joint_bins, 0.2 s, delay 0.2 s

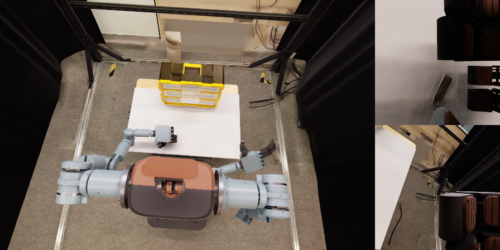R joints 89 -93 33 68 -96 -130 -38, 280 -418 234, 78 1 -63, -1 100 0, 145, tips -79 -43 124, -125 -204 91, -101 -217 86, -14 -82 62, 5 -92 53. L joints -101 -87 -82 45 -92 -76 -47, 321 88 25, 4 11 -99, 44 -89 -8, 24, tips -72 81 102, -71 113 107, -49 124 107, -12 82 61, 8 92 53. Camera -25 -41 1327, 34 1 -94, 7 -100 2

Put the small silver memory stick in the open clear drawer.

128 128 128 128 128 128 128 254 128 128 128 128 128 128 128 128 128 128 128 128 128 128 128 125 131 127 122 125 125 132 41 128 128 128 128 128 128 128 128 128 128 128 128 128 128 128
